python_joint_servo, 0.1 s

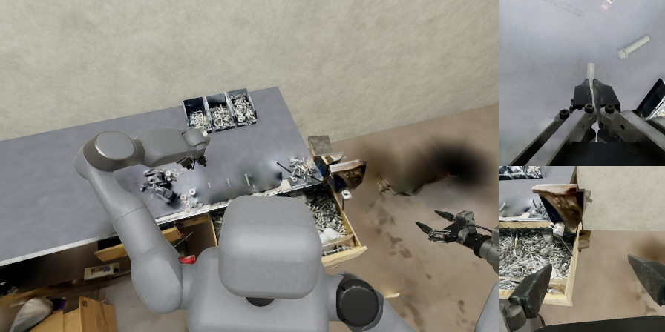R joints -126 39 111 94 40 -23 -75, 304 -565 233, 69 41 -59, 51 -86 0, 88. L joints -56 -57 117 -90 86 -41 -1, 588 268 51, 33 7 -94, 72 62 30, 6. Camera -120 31 1181, 52 1 -85, 6 -100 2
right.servo_j([-2.202, 0.688, 1.934, 1.633, 0.705, -0.398, -1.309])
right.gripper.move(0.088)
left.servo_j([-0.969, -0.995, 2.036, -1.575, 1.509, -0.722, -0.026])
left.gripper.move(0.006)

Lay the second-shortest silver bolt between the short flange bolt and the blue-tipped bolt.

left.servo_j([-0.974, -1.001, 2.033, -1.619, 1.284, -0.708, 0.126])
left.gripper.move(0.000)
